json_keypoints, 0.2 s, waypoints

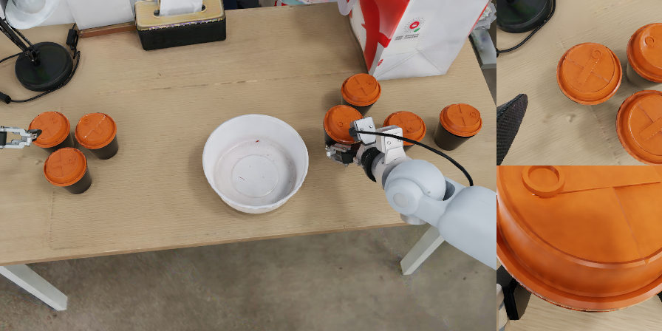R 679 -226 78, 75 14 -65, 18 -98 0, 69. L 735 450 183, 59 -25 -77, -39 -92 0, 97. Camera 175 54 1004, 44 -6 -89, -13 -99 0
{"right": {"points": [589.8, -242.9, 156.1, 671.2, -182.2, 78.1, 687.4, -269.5, 77.8]}, "left": {"points": [664.0, 480.2, 275.3, 712.4, 396.0, 183.7, 757.7, 504.0, 183.2]}}

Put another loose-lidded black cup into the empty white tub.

{"right": {"points": [590.7, -244.7, 160.9, 672.9, -186.1, 83.3, 688.2, -269.5, 82.9]}, "left": {"points": [664.3, 480.6, 278.5, 713.2, 395.9, 187.3, 758.6, 504.7, 186.8]}}
